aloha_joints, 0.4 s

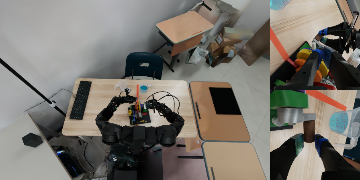R joints 39 33 -71 57 -19 16 7, 384 -101 81, 54 46 -71, 74 14 65, 16. L joints -39 -26 52 59 -84 -23 37, 377 6 165, 34 -82 -47, -48 -58 66, 0. Camera -172 31 1268, 50 0 -87, 3 -100 2
[-0.682, -0.456, 0.910, 1.034, -1.473, -0.398, 0.637, 0.00, 0.683, 0.572, -1.231, 0.996, -0.339, 0.275, 0.117, 0.18]

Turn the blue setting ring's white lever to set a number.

[-0.682, -0.344, 0.825, 0.840, -1.407, -0.452, 0.677, 0.00, 0.683, 0.572, -1.231, 0.996, -0.339, 0.275, 0.117, 0.00]
